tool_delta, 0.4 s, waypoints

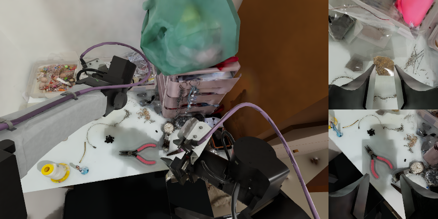R 49 413 104, -76 38 53, 57 0 82, 51. L -162 517 300, -44 71 54, 79 3 61, 30. Camera 564, 7 88 47, 100 -8 0

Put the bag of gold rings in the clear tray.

R500500500500500500501 L546431500473501525478
